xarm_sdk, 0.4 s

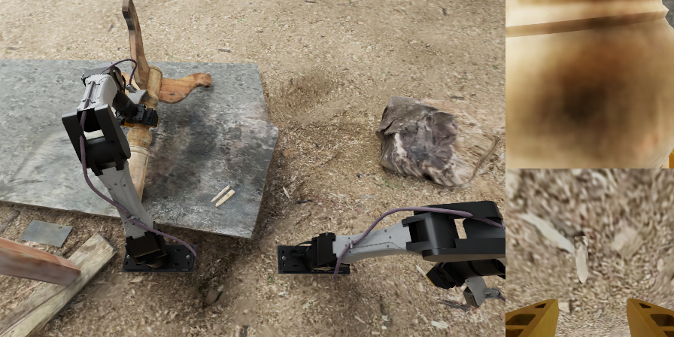R -30 -580 22, 3 19 -98, -58 81 14, 45. L 445 347 87, 16 -13 -98, -9 -99 11, 73. Camera -157 -47 838, 49 0 -87, 1 -100 0
right.set_servo_cartesian([-30.3, -579.8, 22.1, 172.1, 7.4, -145.5])
right.set_gripper_position(410)
left.set_servo_cartesian([444.8, 347.0, 86.9, 173.4, -9.7, -4.1])
left.set_gripper_position(662)

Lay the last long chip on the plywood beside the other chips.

right.set_servo_cartesian([-35.2, -590.4, 28.2, 174.0, 6.7, -146.3])
right.set_gripper_position(413)
left.set_servo_cartesian([441.4, 331.2, 118.6, 171.2, -14.2, -25.6])
left.set_gripper_position(282)
